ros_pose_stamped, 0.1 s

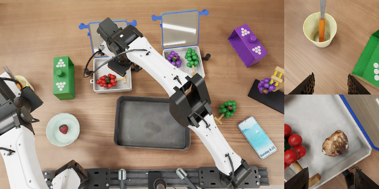R 403 108 76, 13 12 -98, 83 -55 4, 49. L 255 412 170, 52 32 -79, 58 -81 5, 41. Camera 28 34 902, 30 0 -95, -2 -100 -1
right_pose: {position: {x: 0.4031, y: 0.1075, z: 0.0761}, orientation: {x: -0.878, y: -0.471, z: -0.086, w: 0.022}}
right_gripper: {position: 0.0494}
left_pose: {position: {x: 0.2547, y: 0.4117, z: 0.1700}, orientation: {x: -0.899, y: -0.296, z: -0.316, w: 0.073}}
left_gripper: {position: 0.0410}

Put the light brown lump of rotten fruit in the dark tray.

right_pose: {position: {x: 0.4031, y: 0.1075, z: 0.0782}, orientation: {x: -0.877, y: -0.472, z: -0.089, w: 0.024}}
right_gripper: {position: 0.0500}
left_pose: {position: {x: 0.2975, y: 0.4556, z: 0.1482}, orientation: {x: -0.873, y: -0.238, z: -0.413, w: 0.101}}
left_gripper: {position: 0.0403}
